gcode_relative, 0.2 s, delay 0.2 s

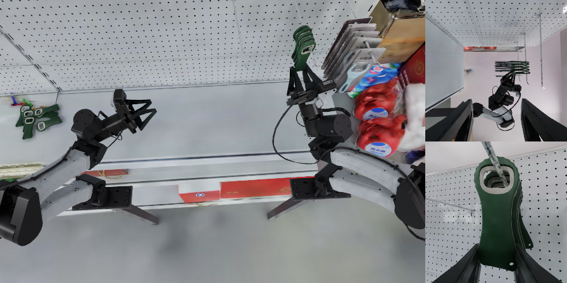R 263 -261 355, 83 28 49, 31 -95 2, 36. L 233 185 236, 44 -90 4, 0 5 100, 52. Camera -187 -3 928, 39 -1 -92, -4 -100 -1

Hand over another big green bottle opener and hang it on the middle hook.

T1 G91 G1 X-0.4 Y-0.3 Z0.8 A0.1 B-0.2 C0.0 S62.0
T2 G91 G1 X0.0 Y0.0 Z0.0 A0.0 B0.0 C0.0 S53.0
